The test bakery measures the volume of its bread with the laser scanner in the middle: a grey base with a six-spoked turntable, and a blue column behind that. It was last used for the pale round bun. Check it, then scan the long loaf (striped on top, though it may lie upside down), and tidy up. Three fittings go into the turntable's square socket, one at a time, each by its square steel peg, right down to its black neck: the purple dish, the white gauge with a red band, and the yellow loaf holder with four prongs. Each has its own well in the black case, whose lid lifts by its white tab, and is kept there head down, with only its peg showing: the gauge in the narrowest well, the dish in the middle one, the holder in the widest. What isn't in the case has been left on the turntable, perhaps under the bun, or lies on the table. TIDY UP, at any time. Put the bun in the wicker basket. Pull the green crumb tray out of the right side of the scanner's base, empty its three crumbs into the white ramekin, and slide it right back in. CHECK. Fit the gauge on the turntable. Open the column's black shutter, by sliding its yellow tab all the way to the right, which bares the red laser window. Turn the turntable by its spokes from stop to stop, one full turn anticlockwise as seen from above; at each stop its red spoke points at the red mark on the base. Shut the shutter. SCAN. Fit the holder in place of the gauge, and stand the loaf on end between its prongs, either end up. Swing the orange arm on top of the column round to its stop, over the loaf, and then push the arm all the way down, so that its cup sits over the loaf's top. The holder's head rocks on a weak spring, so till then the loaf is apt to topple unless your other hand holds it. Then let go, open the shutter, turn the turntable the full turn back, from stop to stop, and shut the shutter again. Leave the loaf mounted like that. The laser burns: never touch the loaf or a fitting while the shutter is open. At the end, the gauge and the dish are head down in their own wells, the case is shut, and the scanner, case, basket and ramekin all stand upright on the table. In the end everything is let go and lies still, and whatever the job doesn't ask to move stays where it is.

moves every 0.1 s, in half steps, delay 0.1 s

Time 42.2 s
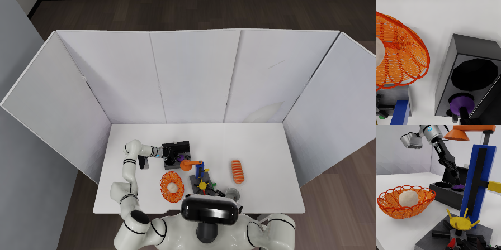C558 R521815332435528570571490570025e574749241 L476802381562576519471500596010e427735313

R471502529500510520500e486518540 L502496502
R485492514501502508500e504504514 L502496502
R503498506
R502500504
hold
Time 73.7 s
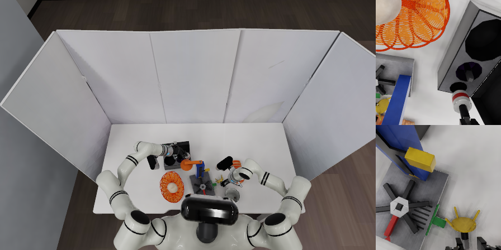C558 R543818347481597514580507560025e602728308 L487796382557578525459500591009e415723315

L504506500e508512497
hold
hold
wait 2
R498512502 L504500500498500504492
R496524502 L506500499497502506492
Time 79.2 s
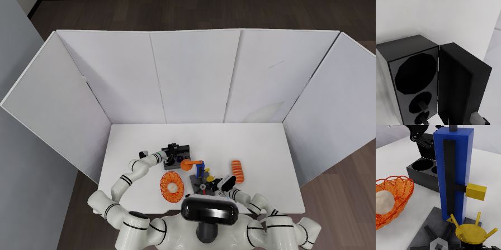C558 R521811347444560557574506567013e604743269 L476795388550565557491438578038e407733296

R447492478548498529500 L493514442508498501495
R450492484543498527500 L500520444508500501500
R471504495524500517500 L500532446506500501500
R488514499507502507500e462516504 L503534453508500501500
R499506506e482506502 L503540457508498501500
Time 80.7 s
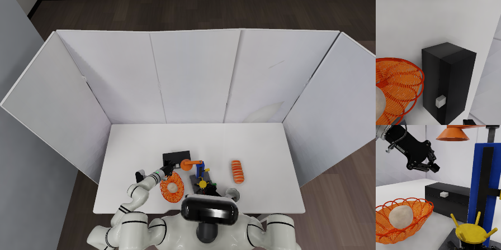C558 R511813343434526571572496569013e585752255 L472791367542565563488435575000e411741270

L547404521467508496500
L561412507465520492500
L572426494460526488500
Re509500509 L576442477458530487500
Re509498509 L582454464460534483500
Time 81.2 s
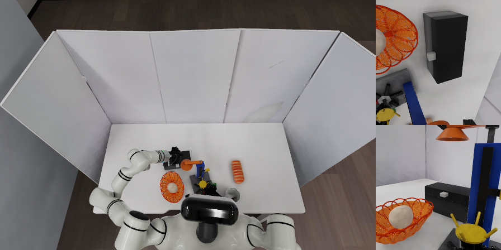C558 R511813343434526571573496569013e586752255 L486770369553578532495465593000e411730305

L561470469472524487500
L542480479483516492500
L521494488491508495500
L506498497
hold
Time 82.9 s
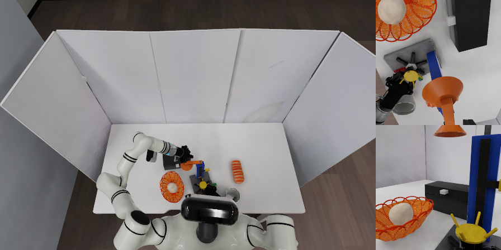C558 R511816343433524570572499569013e584753259 L498765363564577509508483598000e417723317

R500506500
R500512502
R500508500
hold
R500500500500500502514
R500500500500500502512
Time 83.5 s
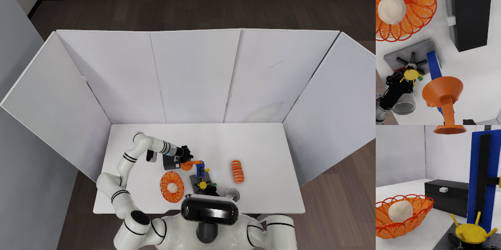C558 R511818343433524571573499569015e584753260 L497765363564577509508483598000e417723317

R509496491500500500508
R520494480
R537494468496500496500
R544488465495498493500
R551486484483494476538
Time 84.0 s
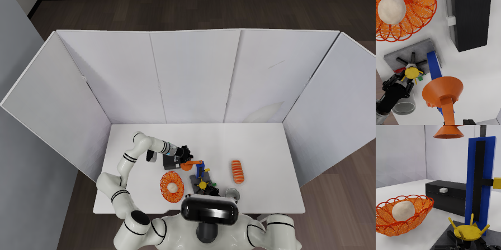C558 R514816339433524570572500569024e587751257 L497765363564577509508483598000e417723317

R553484504474492463538
R568486530464504464525
R580500547456518467508
R587498571450530471500
R588500580447536476500
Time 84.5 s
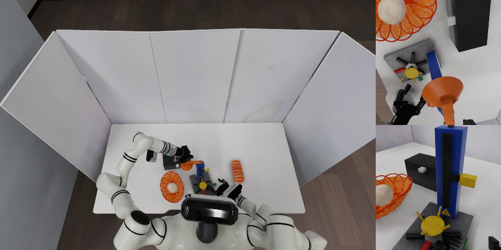C558 R531812345449562560577503563060e607740262 L497765363564577509508483598000e417723317

R584496585447538478500
R580492585447538478500
R580492585447536478500
R579488588447538478500
R565500577457534479500
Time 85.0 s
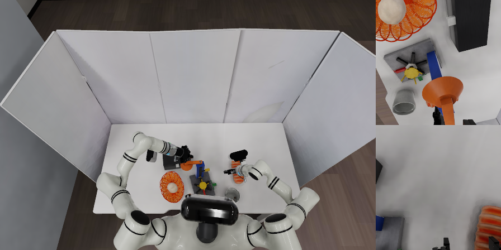C558 R556814366484594531596508525061e605731300 L497765363564577509508483598000e417723317

R548512563467528480500
R519512528483514490500
R489496511
R492500501
hold
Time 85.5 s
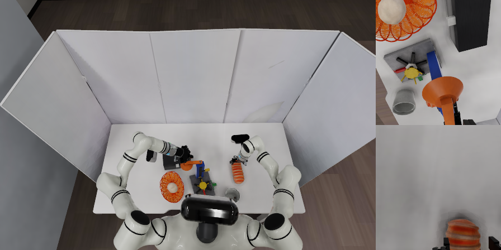C558 R565815376498599514600501509061e591723319 L497765363564577509508483598000e417723317

hold
R496498502
R496498502
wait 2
R496510502
R496522502
R498528502500502498500
R498528504
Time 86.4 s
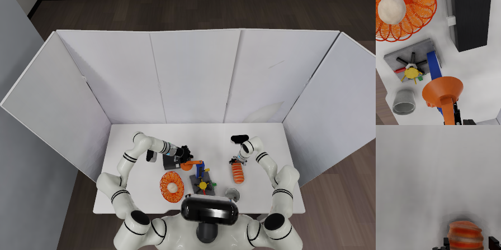C558 R565818377498599514600501508061e589724319 L497765363564577509508483598000e417723317

R496526504
R498524504
R500522504
R498520504
R500512502
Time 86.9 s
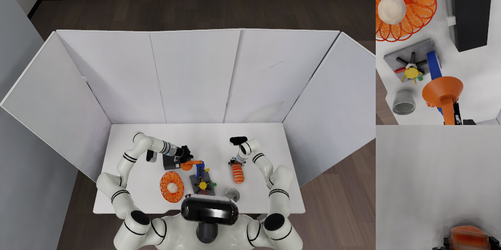C558 R565824378499599514600500508061e585726320 L497765363564577509508483598000e417723317

R500504500
R500500500502500500479
R500500500500500500479
R506502499500500500486
R504502500500500500489
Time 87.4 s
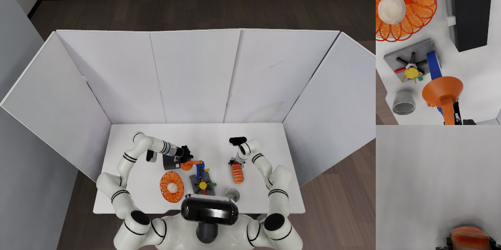C558 R564825378498599514600501508052e585727320 L497765363564577509508483598000e417723317

R502488500500500500489
R504474500500500500489
R487450493510488513490
R472436487517480524490
R467432476524474533490
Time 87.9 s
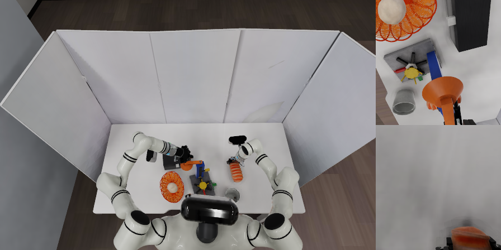C558 R559817378490598519598508516052e592726316 L497765363564577509508483598000e417723317

R457428473531466541490
R452430465533466544490
R449432462535470544490e548534392
R440432453537472542490e525542388
R433434445537474544490
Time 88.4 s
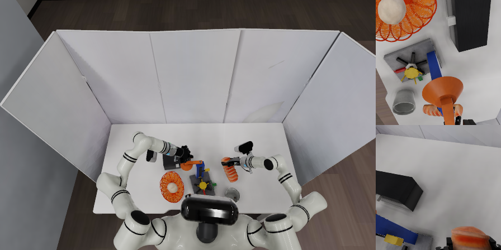C558 R544797371446576537579530554052e610732293 L497765363564577509508483598000e417723317

R429434444539476544490
R429434444539478544490
R427440442541484542490
R431448444541492540490
R433464445542504535490
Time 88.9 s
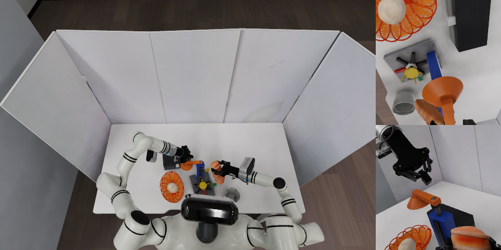C558 R525779357417534544552523582052e602744269 L497765363564577509508483598000e417723317

R438474449546514535490
R442486450546526533490
R446492454544534531490
R465504472525524523490e417506481
R483512490508512515490e481504510
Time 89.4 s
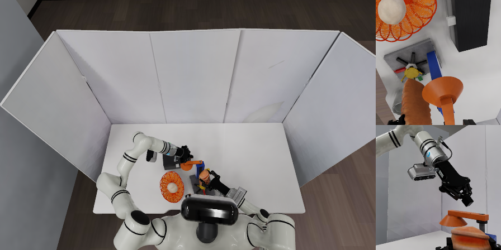C558 R510776344422491562562499578052e571753249 L497765363564577509508483598000e417723317

R500510500505504506490
hold
R498496500
hold
hold
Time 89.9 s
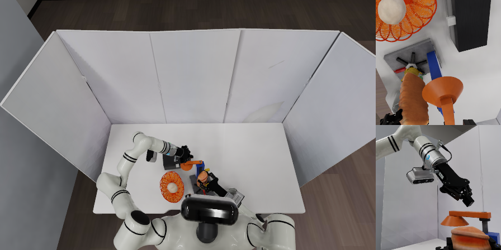C558 R509778343425486564565500576052e570754251 L497765363564577509508483598000e417723316

hold
R502508498498498500490 L500514498
R504518498 L500528498
R506522499498498500490 L500526484
R504520498e529502521 L499516472
R502516500e530502519 L502508462
R506518503 L505506455
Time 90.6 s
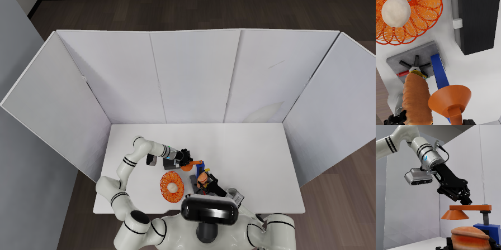C558 R509782342424486563564501577052e572754254 L497769360564577509508482598000e416726313

R502510502 L513504454
L519504456
L528504463
Re523498503 L534502466
Re527496505 L535500476
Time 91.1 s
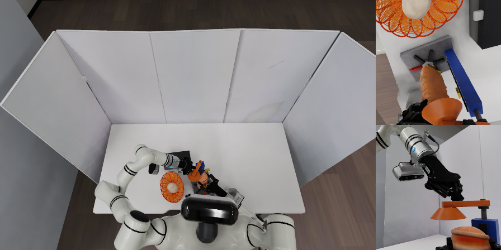C558 R509783343424486563564501577052e574754256 L501769349563577509507483598000e415729310

R508504503 L536500484
R504504502 L531500490
L525498493
L516498496
Re512498503 L508498499
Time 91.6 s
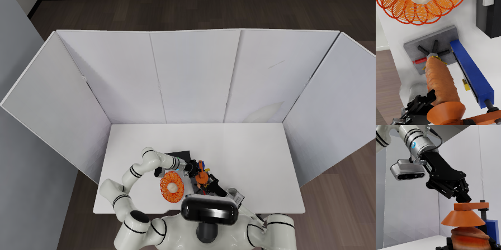C558 R510783343424486563564501577052e577754257 L508770346563577509507483598000e418731311

Re515498504 L502484500
R504502502 L500470498
L517476508e518492520
L532490516e535498526
L529508511
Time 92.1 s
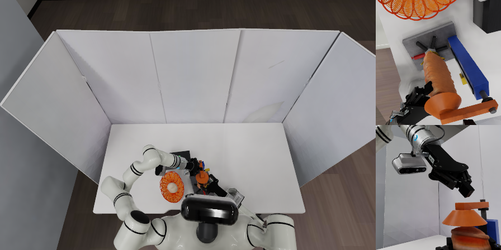C558 R510784343424486563564501577052e579754257 L510766348563577509507483598000e420729314

Re517498506 L515522504
Re519496506 L506528499
R504500502 L502526500
L502524498
L500520500
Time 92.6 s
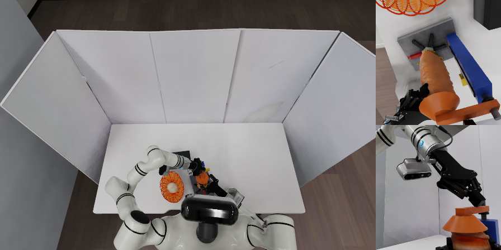C558 R510784343424486563564501577052e581753258 L513770349564577509508482598000e423732314

L502512500
L502504500
L500502498
hold
L500498498
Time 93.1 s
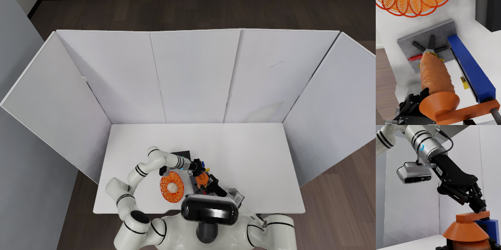C558 R510783343424486563564501577052e581753258 L513772349564577509508483598000e423733312

L498492498
L494494499
L492500499
L494506497
Re511498507 L498506498
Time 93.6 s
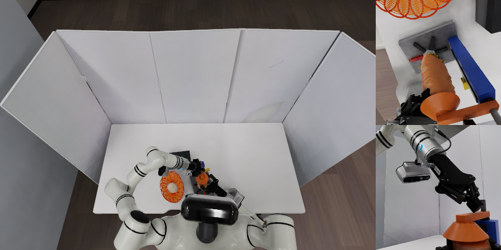C558 R510783343424486563564501577052e581753258 L512772348564577509508483598000e422733312

Re511498507
R502500504
R504500504498498504490 L504502502
R508500503497498508490 L506502501
R508498503499500510490 L508502501
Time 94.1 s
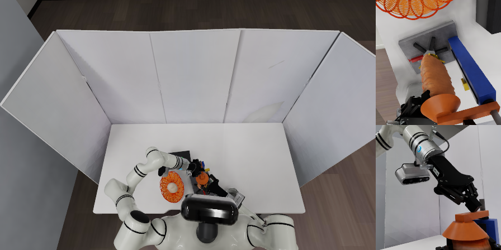C558 R511784343424485563563503577052e583753260 L512773348564577509508483598000e422733312

R506498503499500508490 L508502501
R502498504 L506502499
hold
hold
hold
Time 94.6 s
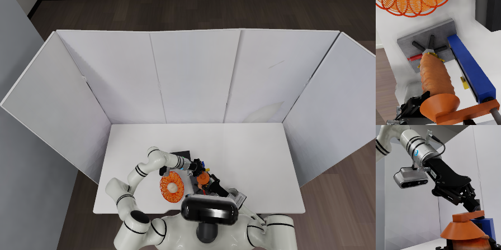C558 R512784343424483563563506578052e582754262 L513773349564576509508482598000e423733312

L498496498
L494490497
L481492494
L471496495
L464514486
L463526478
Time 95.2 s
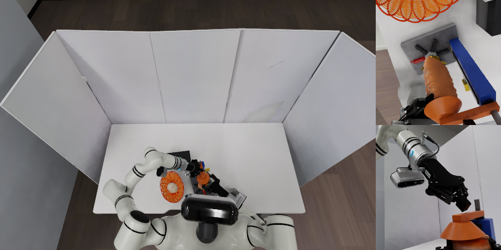C558 R512784343424483563563506577052e582754262 L510772348564577508508483598000e421733311

L478524484
L494516499
L507506505
L513502505
L515498504
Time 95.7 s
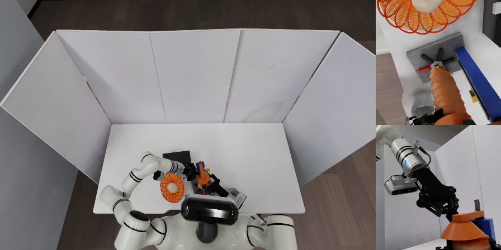C558 R512784343424483563563506577052e582754262 L506777345563577508508483598000e418735306

L512496503
L506496503
L504498502
L504498502
L502496502
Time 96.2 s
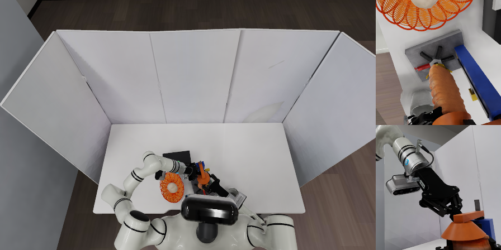C558 R512784343424482563563506577052e582754262 L507777345563577508508483598000e419735307

L502496502
L502496502
L502496502
L502496502
L502496502
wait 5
R500500498500500500514
R500500498500500500510
R500500500500500500507
hold
R509502491
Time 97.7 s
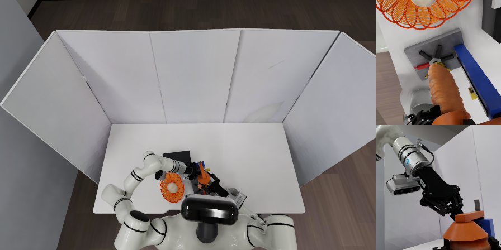C558 R512784343424482563563506577060e582754262 L508776345564577508508483598000e419735307

R520504484
R539512471
R552516462500498496500
R549516484497482476466 L483498492502502500500
R539512508493468459466e599458505 L466496486506504497500
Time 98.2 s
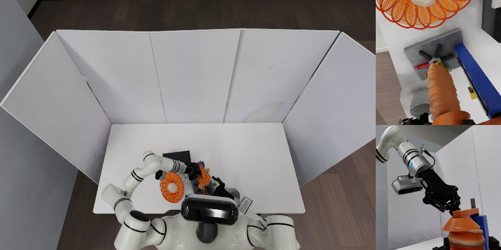C558 R519785338422485560560505580055e587751262 L507776345564576509508482598000e418736304

R537512526496460446477e611444538 L466508466524516483500
R531520529495456440494 L474520447540528467500
R522516538497454440500 L480530434542528463500
R515514541497454440500 L490530435544528463500
R504512548497454440500 L504534445551524470500
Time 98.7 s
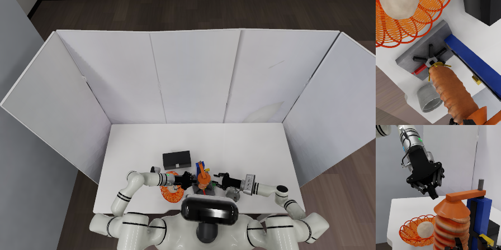C558 R525788344408528527526493596028e610736279 L502779334581556513524447581000e412742277

R496510551499454440500 L513538454560522477500
R488508556499454442500e444418657 L526544467565516488500
R480506557497454442500e397430651 L534548478570508496500
R466514536499460456500 L541552487563506507500
R458518521499470470500 L542556495550504514500
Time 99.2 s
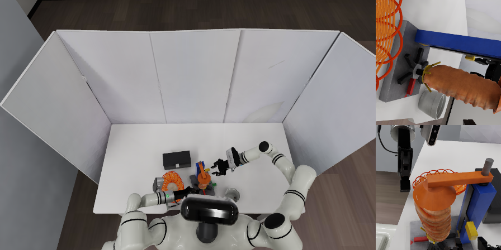C558 R523793357431572492485497599028e602715316 L506791326590537525530408527000e425748254

R470528503498484484500 L543556503539506526500
R471524495500492496500 L541560503526504535500
R491520493 L539556510517504544500e505504506
R498506496 L534560514506500550500e513512523
R502500498502500500480 L527556521508504555500
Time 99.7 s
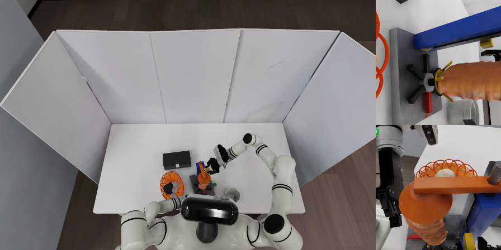C558 R517797358440578484475500597028e587714326 L517807326577556531557418504000e435750251

R502500500502500500480 L531556521506504554500
R506504501500500498488 L526542519504502532500e531516545
R506506501 L508534517506504513500e491508541
R512506503500500498495 L493534511503504506500
R521506506502500500495 L494530505
